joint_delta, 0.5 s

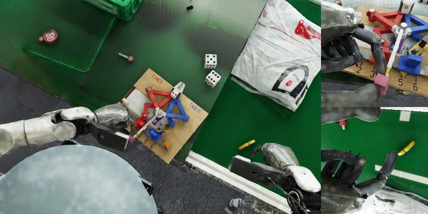R joints -51 -56 65 -96 7 30 8, 366 -287 143, -27 17 -95, 90 40 -18, 43, tips 94 93 104, 39 152 136, 15 103 70, -4 109 76, -20 104 68. L joints -11 26 -46 -98 -23 -11 11, 274 91 86, -21 -61 -76, -96 29 3, 11, tips 91 -112 95, 40 -131 129, 15 -102 70, -3 -112 70, -17 -107 70. Camera 141 -94 1157, 24 13 -96, 47 -88 0

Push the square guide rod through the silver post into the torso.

R500500500500500500500498t500501500i500501500m500500500 L489493500512502495498489t500500500m500500500
